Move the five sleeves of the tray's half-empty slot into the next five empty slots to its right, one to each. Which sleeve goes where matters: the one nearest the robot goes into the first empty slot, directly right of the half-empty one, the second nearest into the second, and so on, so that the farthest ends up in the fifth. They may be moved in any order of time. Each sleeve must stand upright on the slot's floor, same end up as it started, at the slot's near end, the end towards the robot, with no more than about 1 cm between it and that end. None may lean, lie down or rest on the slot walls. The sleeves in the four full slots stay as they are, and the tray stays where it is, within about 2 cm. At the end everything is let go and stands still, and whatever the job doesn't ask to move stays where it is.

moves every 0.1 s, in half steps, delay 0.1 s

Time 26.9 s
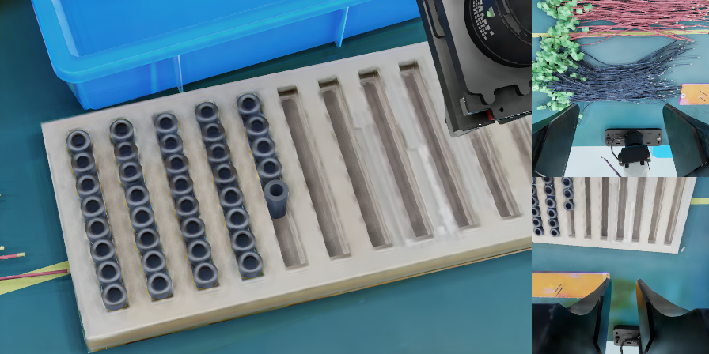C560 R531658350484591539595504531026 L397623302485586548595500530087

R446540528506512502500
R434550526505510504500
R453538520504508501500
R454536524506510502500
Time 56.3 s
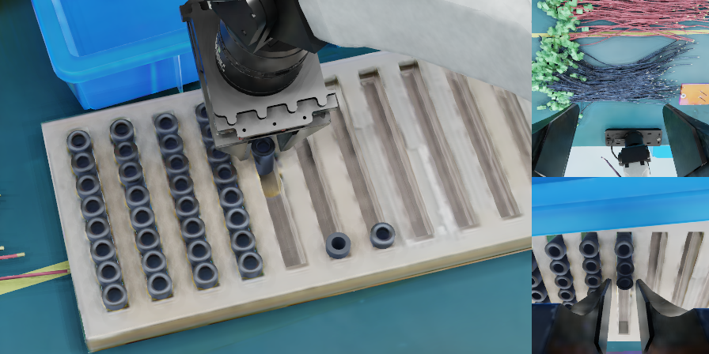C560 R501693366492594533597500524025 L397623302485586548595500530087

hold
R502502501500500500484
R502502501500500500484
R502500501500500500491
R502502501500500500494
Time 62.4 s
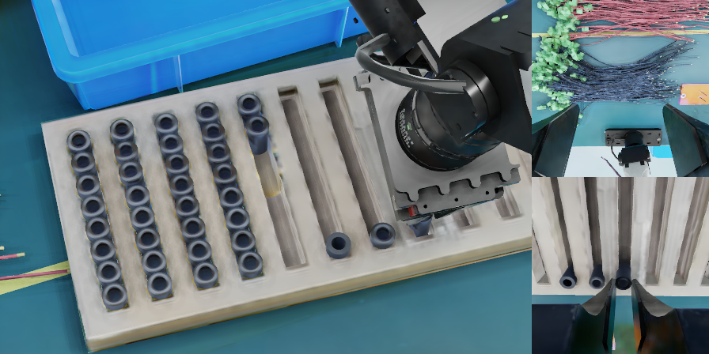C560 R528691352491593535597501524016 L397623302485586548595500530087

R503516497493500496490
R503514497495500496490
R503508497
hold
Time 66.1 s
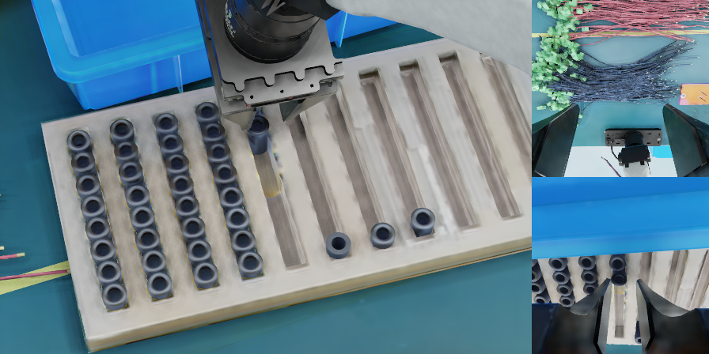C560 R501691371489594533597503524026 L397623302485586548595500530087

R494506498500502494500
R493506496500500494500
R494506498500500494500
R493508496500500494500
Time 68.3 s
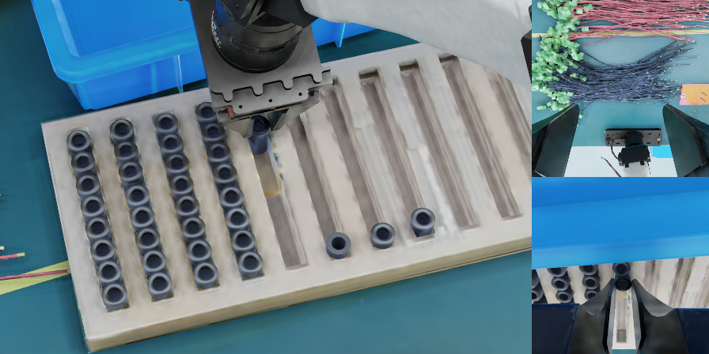C560 R500693371492594533597499524016 L397623302485586548595500530087

R500500500500500500494
R500500500500500500494
R499490497
R499478497
R499460496
R501446492
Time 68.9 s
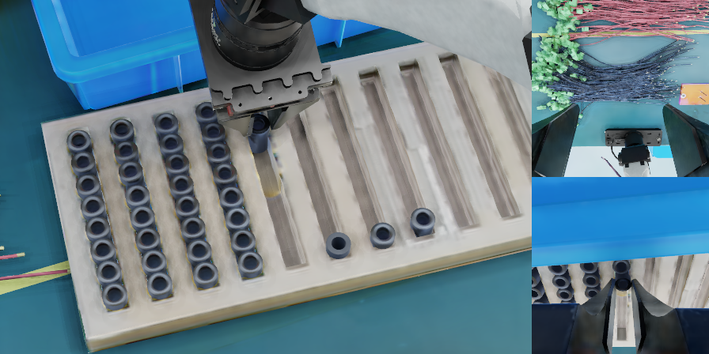C560 R500692371493594533597499524016 L397623302485586548595500530087

R502438488
R503430484503500503490
R532440475507500504490
R557446469508500507490
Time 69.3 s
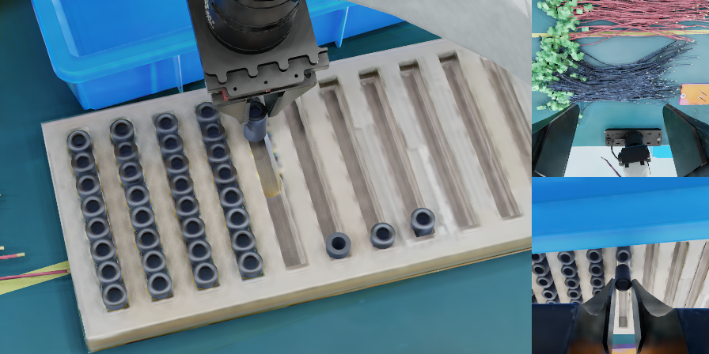C560 R500687370494595532597498524016 L397623302485586548595500530087

R581454462510500508490
R587466468510500508490
R587476479512498508490
R558482492510496508490
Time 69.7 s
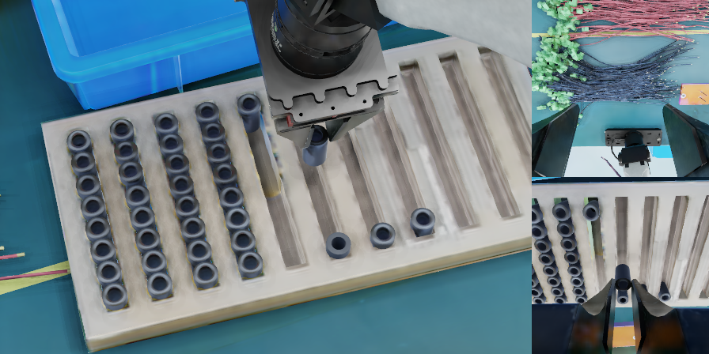C560 R512683362495595532597498522016 L397623302485586548595500530087

R553482488511494510490
R556484485511494510490
R572486476511494510490
R554482485511494512490
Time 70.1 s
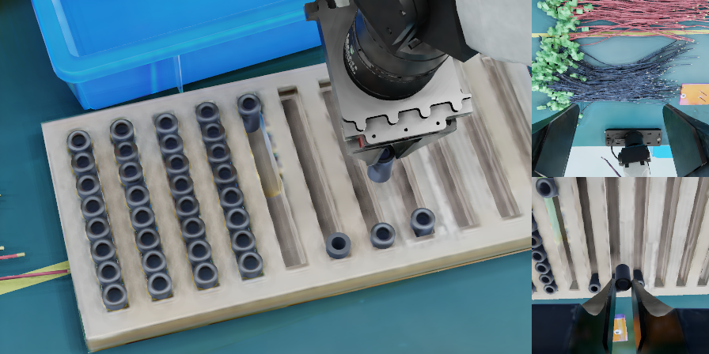C560 R523682358496594534598497521016 L397623302485586548595500530087

R537488489511492512490
R528498493511490512490
R529508489509492511490
R527504490509492511490
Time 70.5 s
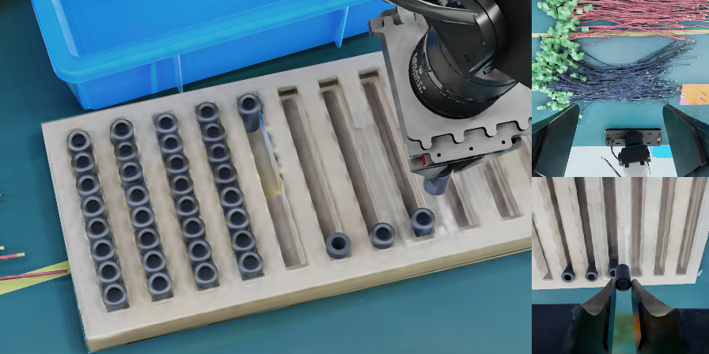C560 R532682356495593536598497521016 L397623302485586548595500530087

R516498497509492511490
R506498500509492511490
R504502501509492511490
R503502499507494511490
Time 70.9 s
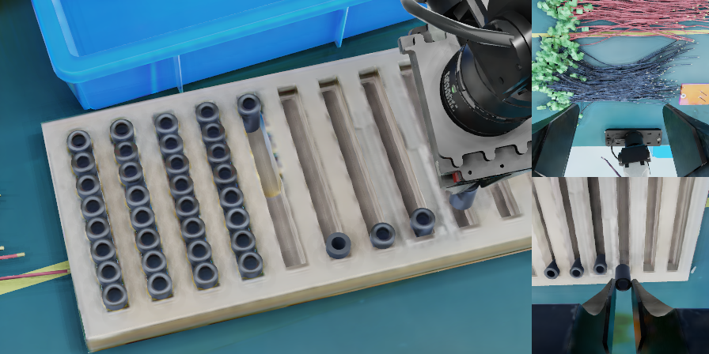C560 R536684354494593536598497522016 L397623302485586548595500530087

R502502501507494511490
R499502502509494511490
R499502502509494511490
R497502501509494511490
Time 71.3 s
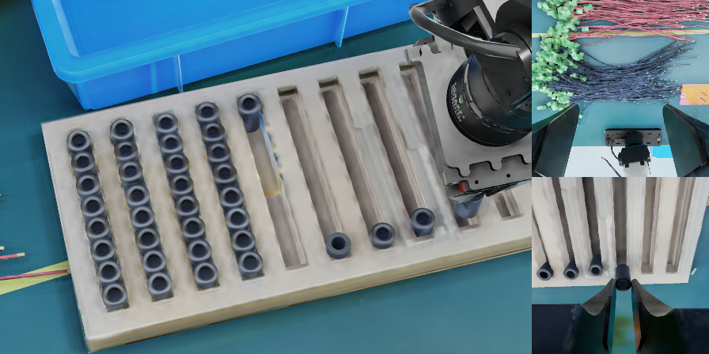C560 R537686354494593536598497522016 L397623302485586548595500530087

R494496504509494511490
R494492504509494511490
R494490504507494511490
R495492502507496511490
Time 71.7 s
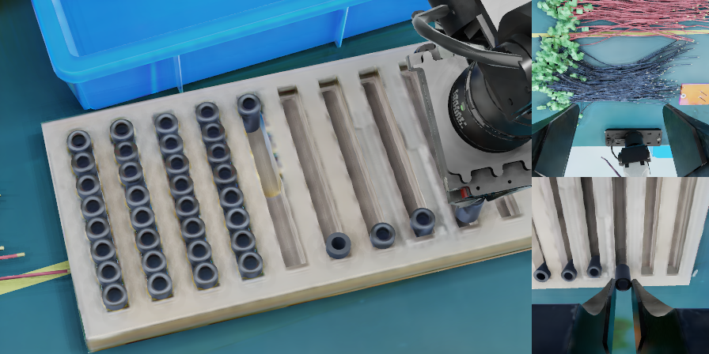C560 R537687354494593537597498522016 L397623302485586548595500530087

R496492501508496509490
R496492501506496508490
R495494502504496506490
R497498503
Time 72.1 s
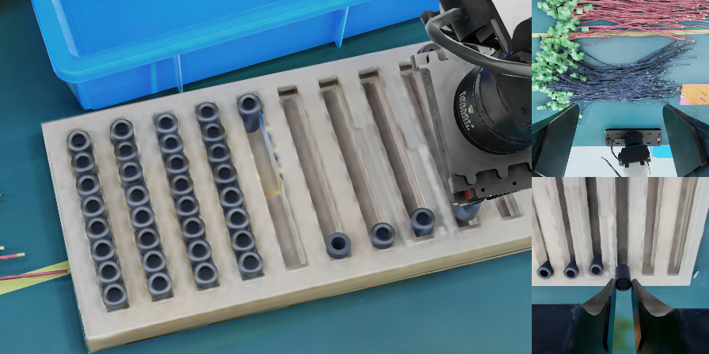C560 R537686354490592539597501524016 L397623302485586548595500530087

hold
hold
hold
hold
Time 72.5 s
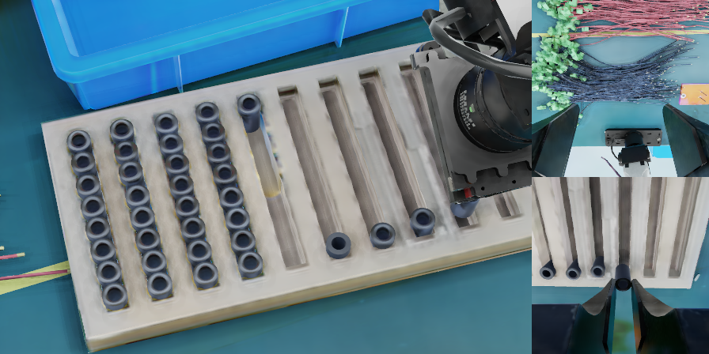C560 R536686354489591539597502525016 L397623302485586548595500530087

R502500501
R504502501498502499490
R504506499
R503510499497502497490
R501516496493500496490
R501522496491500495490
R502526494491500495490
R501530496489500494490
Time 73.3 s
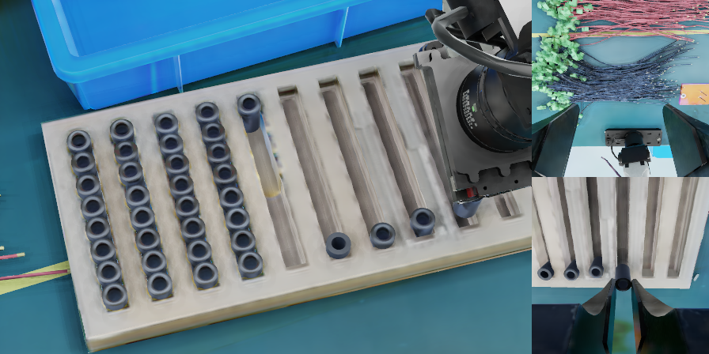C560 R537687354489592539597501524016 L397623302485586548595500530087

R501532498489500494490
R501528498491500495490
R501526498491500495490
R500526500493500496490
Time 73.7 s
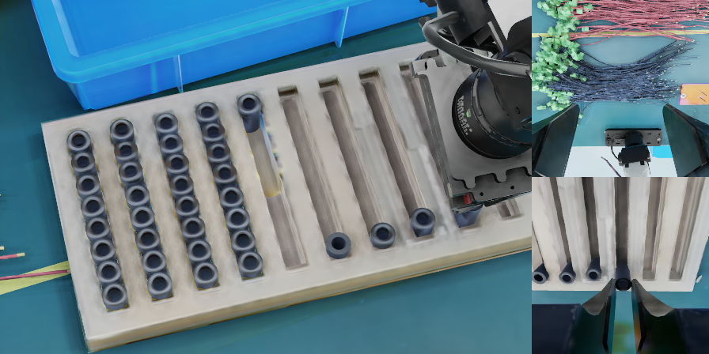C560 R537689354490593536597501524016 L397623302485586548595500530087

R500526500493500496490
R500526500493500496490
R501522498493500496490
R501520496493500496490
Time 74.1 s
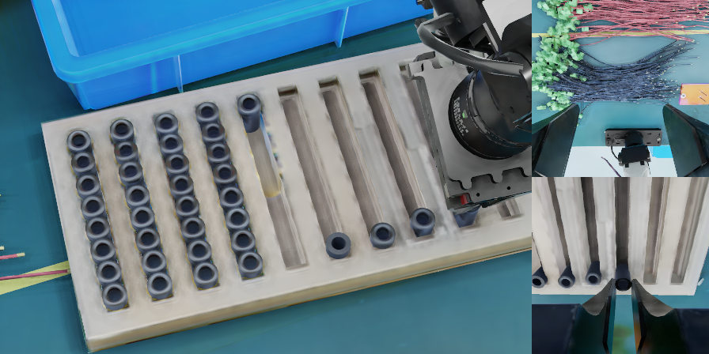C560 R537691354491593536597500524016 L397623302485586548595500530087

R501518496493500496490
R501516496493500496490
R501516496495500496490
R501512498
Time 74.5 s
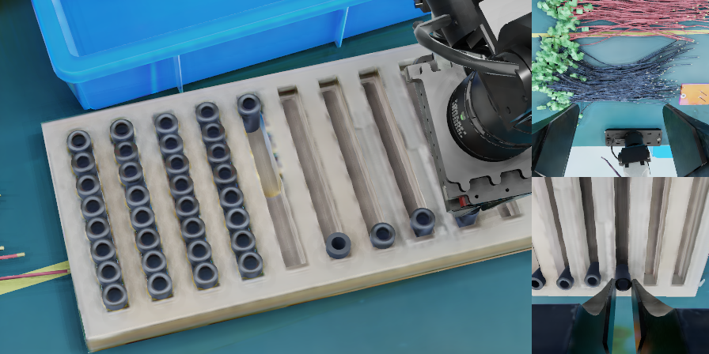C560 R537692354492594534597500524016 L397623302485586548595500530087

R500504500
hold
hold
hold
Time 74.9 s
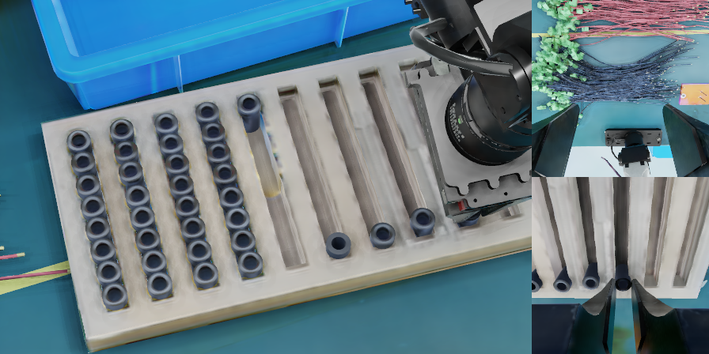C560 R537693354492594533597500524016 L397623302485586548595500530087

hold
R500500500500500500514
R500500500500500500510
R500500500500500500508
hold
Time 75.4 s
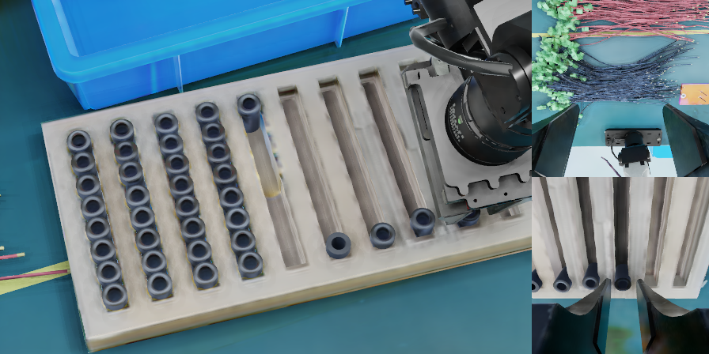C560 R537693354492594533597500524026 L397623302485586548595500530087

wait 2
R497482503505500504500
R495466509510500508500
R490448511518500510500
R486430516525500513500
R471434524525500513500
R456448529523502512500
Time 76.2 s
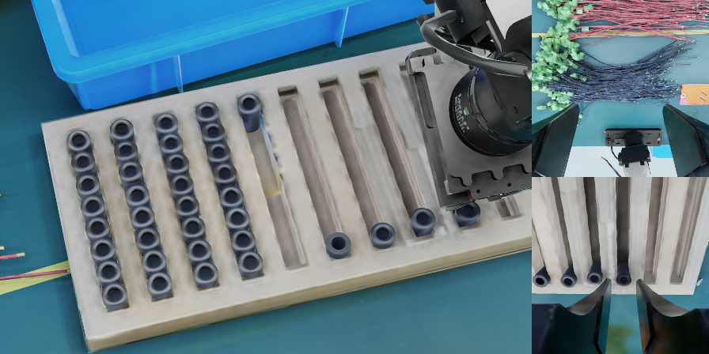C560 R536688355489592538597501524026 L397623302485586548595500530087

R433466541522502510500
R419470553524504510500
R424476556523506508500
R425478559523508508500
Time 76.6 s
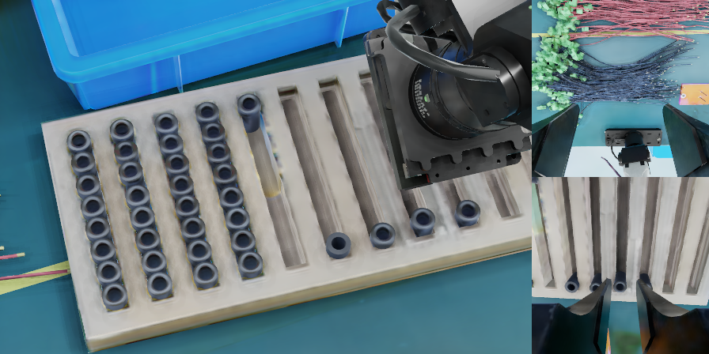C560 R527686358484588544596503527026 L397623302485586548595500530087

R424476561525510508500
R419474563527510509500
R417476565527510509500
R414474566528510510500
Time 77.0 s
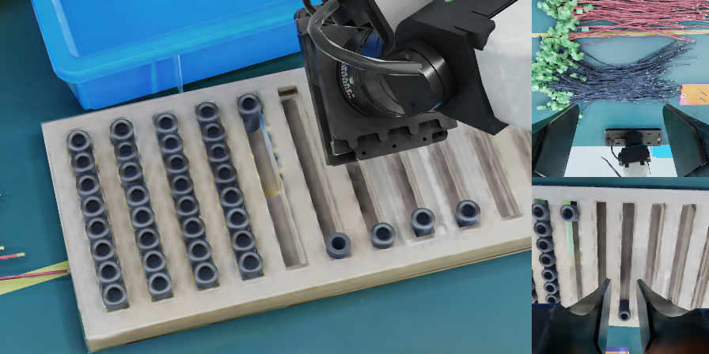C560 R516686364483585550596503527026 L397623302485586548595500530087

R424474561527510509500
R433478555525510506500
R440482551521510505500
R453484545518510504500
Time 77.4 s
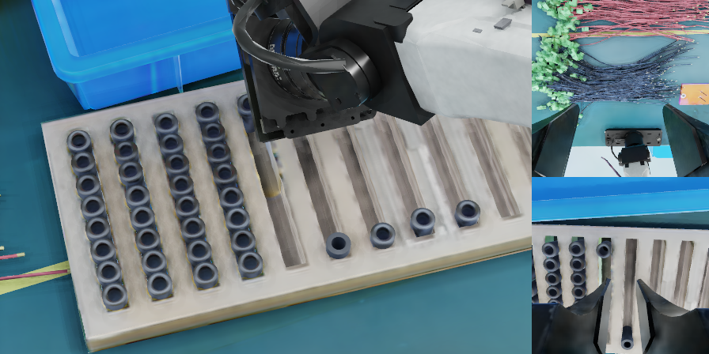C560 R505687370482581556596503527026 L397623302485586548595500530087

R465490535514508503500
R476496528512508502500
R480496523510508501500
R483498519508506501500
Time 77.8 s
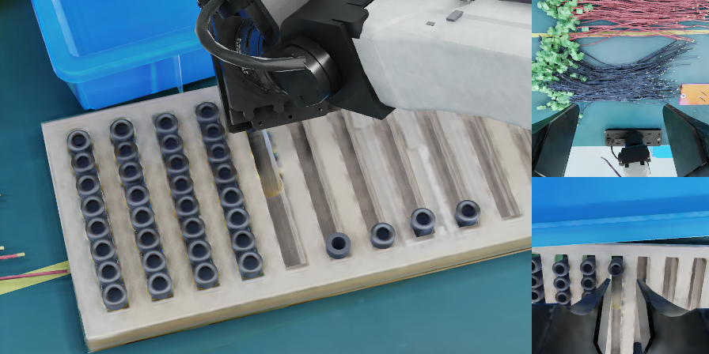C560 R501689373483580558597501526026 L397623302485586548595500530087

R485492518508506503500
R485490518509506503500
R486490516509506503500
R486492516508506503500
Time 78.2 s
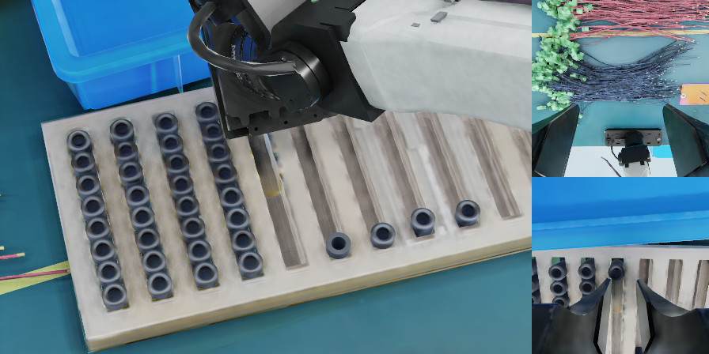C560 R501691373484580558597500526026 L397623302485586548595500530087

R487494514508504501500
R487494513506504500500
R487492513508504501500
R487492513508504503500
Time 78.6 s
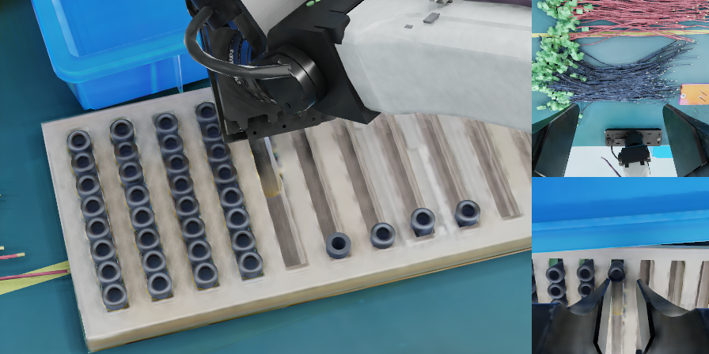C560 R501693373485581557597500526026 L397623302485586548595500530087

R485494512508504503500
R485496512506504500500
R485496512506504500500
R486496510506504502500
R488496511506504502500
R488496511506504502500
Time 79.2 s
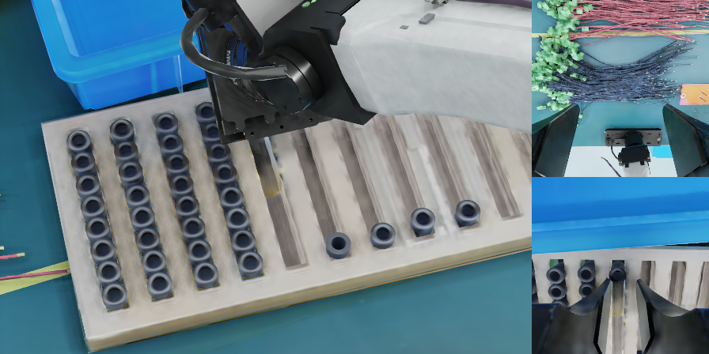C560 R500693373486581558597499526026 L397623302485586548595500530087

R488496511506504502500
R490496509
R496498507
R498498506
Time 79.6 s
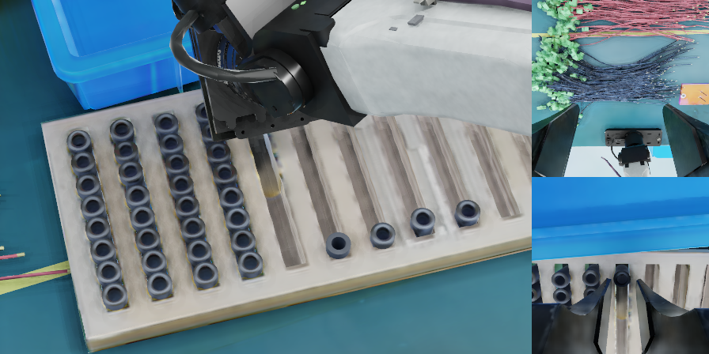C560 R499693374486580559597499525025 L397623302485586548595500530087

R501498504
R501498504
hold
hold
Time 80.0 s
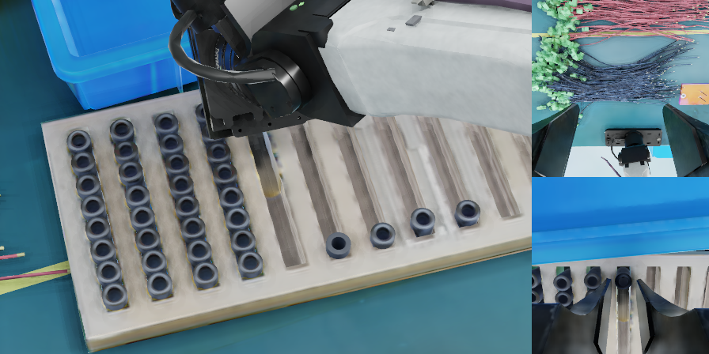C560 R499693375486579560597499524025 L397623302485586548595500530087

R504498499
R504498499
R505498498
R505498498
R505498498498500499484
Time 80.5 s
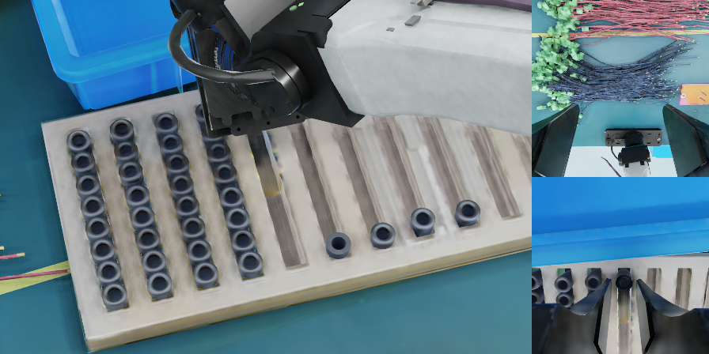C560 R498692375486579560597499524025 L397623302485586548595500530087

R505498498498500499484
R503498497498498499490
R501498496498498499494
R501498496498498499494
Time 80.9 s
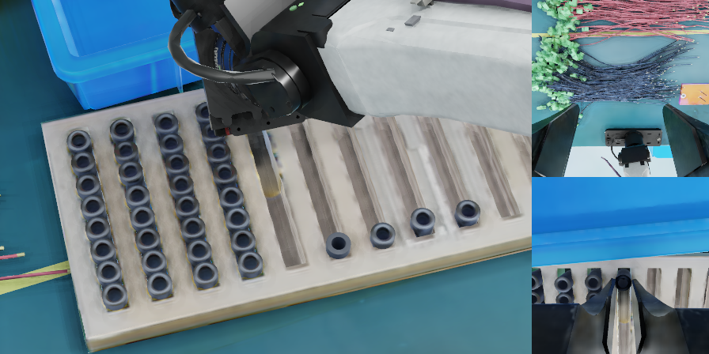C560 R498692375486579560597499524016 L397623302485586548595500530087

R501498496498498499494
R502488494
R500478494
R501458490
R499440489
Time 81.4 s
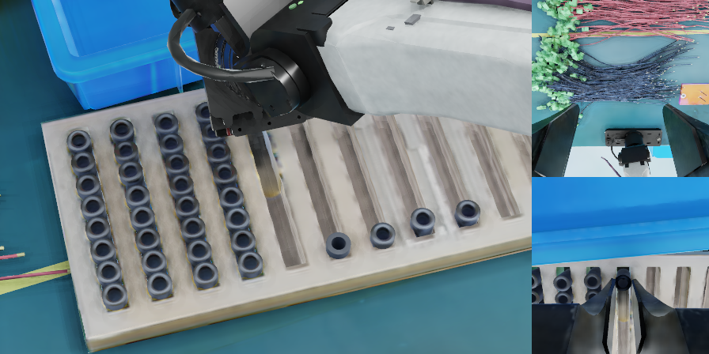C560 R499692375486579559597499524016 L397623302485586548595500530087

R499426489
R500416487505500504490
R519434481507500504490
R537456477507500504490
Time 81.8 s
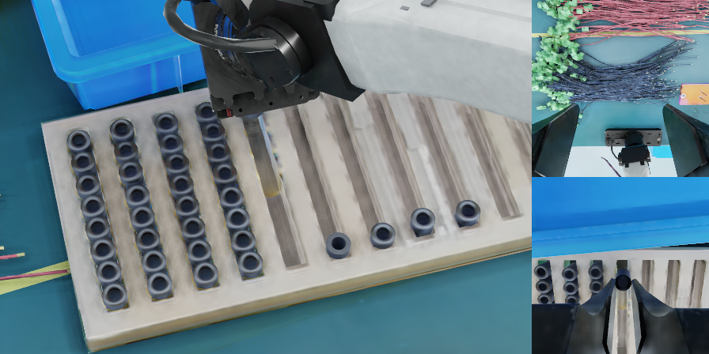C560 R499685374486579559597499524016 L397623302485586548595500530087

R562478466506500502490
R582494463
R567496476
R563490483507498504490
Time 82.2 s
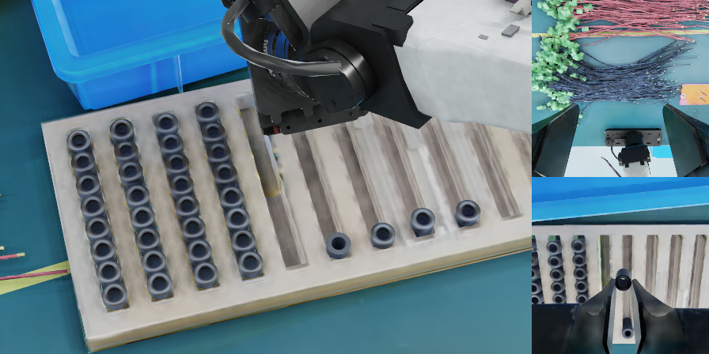C560 R508682368487579560597498523016 L397623302485586548595500530087

R560488480510496508490
R564492473508494507490
R566488474508494509490
R565488478508494509490
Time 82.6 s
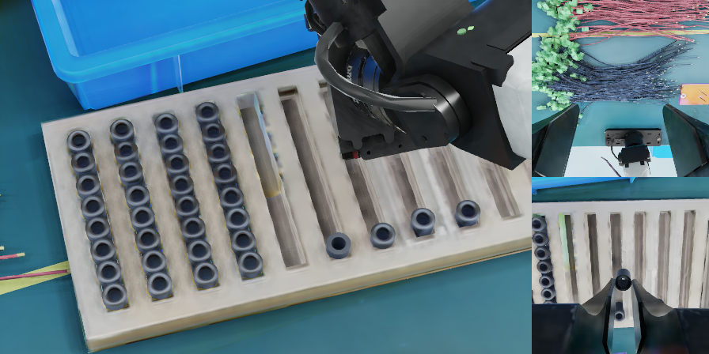C560 R521681364489578561598497521016 L397623302485586548595500530087

R561492476508492509490
R562496473506492506490
R558496473506490506490
R548498476506490506490
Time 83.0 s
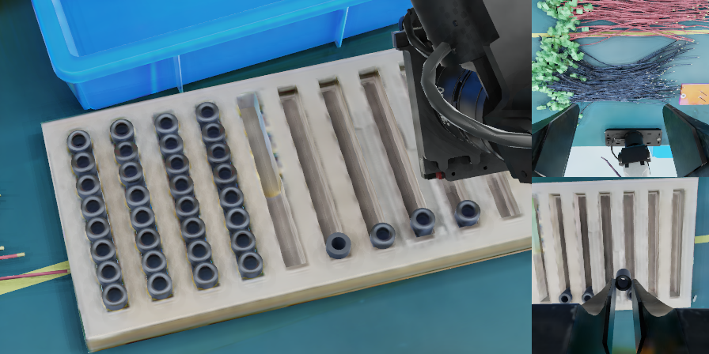C560 R533680360488577563598499520016 L397623302485586548595500530087

R536506481506490506490
R525514483504490506490
R518518485504490506490
R512516489506492506490
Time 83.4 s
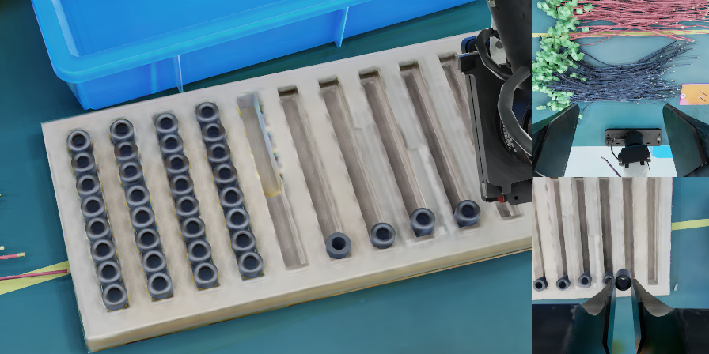C560 R541681357488576564598499521016 L397623302485586548595500530087

R506512496508492507490
R503510499508492507490
R499506502506492506490
R497508501506494506490
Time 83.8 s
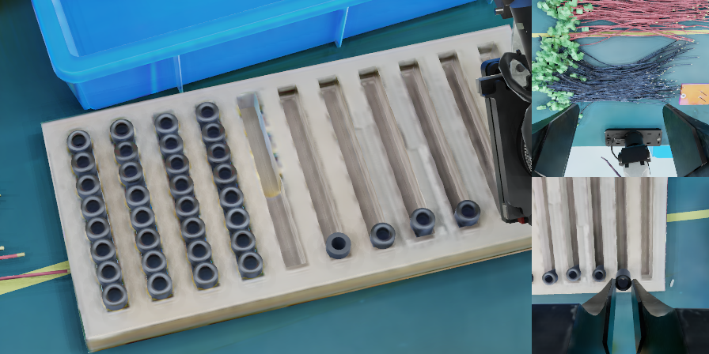C560 R544684355487576563598499521016 L397623302485586548595500530087

R495508502506494506490
R494510500506494506490
R493510502506494506490
R493506502506494506490
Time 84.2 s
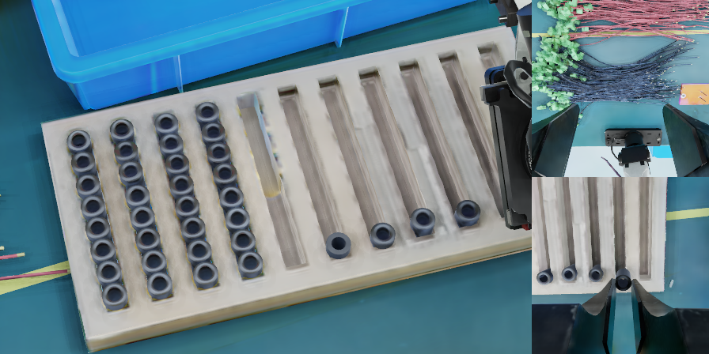C560 R545685355487576564598499522016 L397623302485586548595500530087

R492502504506494506490
R492500504506496506490
R493500502504496506490
R493500502504496506490
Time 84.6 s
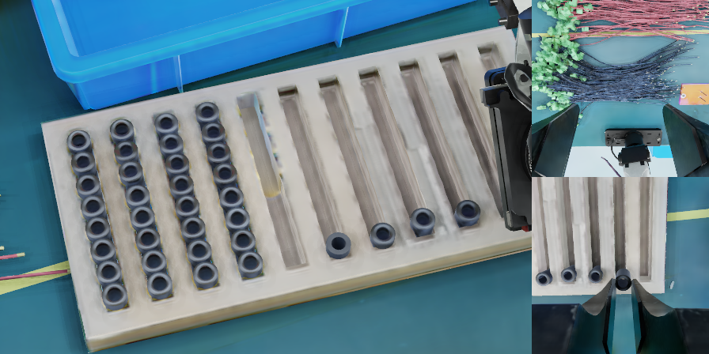C560 R545686355486576564598499522016 L397623302485586548595500530087

R494502500504496506490
R494500500504496506490
R496498501502496505490
R495496502
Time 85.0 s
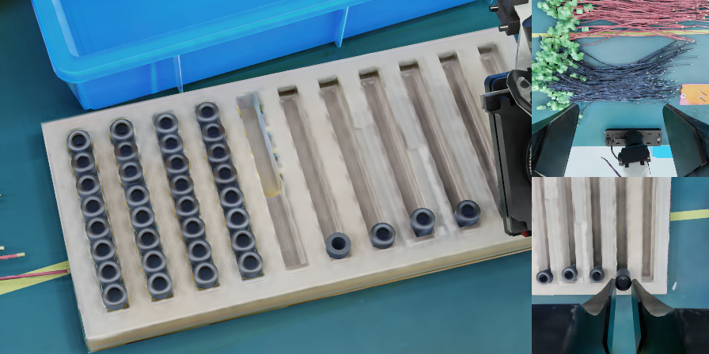C560 R544686355484575564597501523016 L397623302485586548595500530087

R497496503
hold
hold
hold
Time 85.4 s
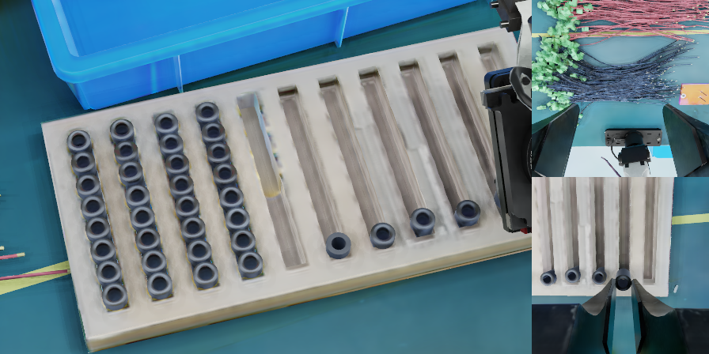C560 R544686355482574565597502524016 L397623302485586548595500530087

hold
R500500506
R498500512
R498500512
R498500512
R497498509
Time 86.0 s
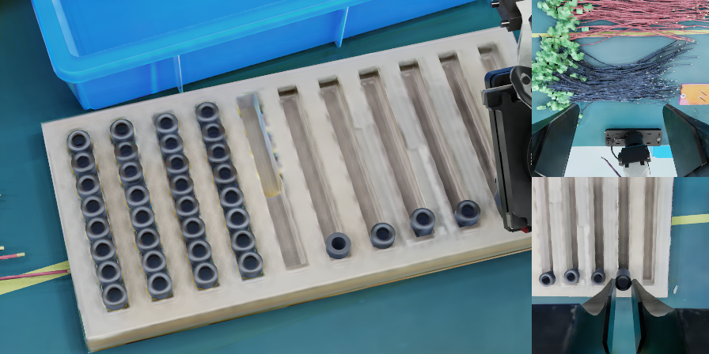C560 R544686356482574565597502524016 L397623302485586548595500530087

R497496509
R497496509
R497496509
R497496509
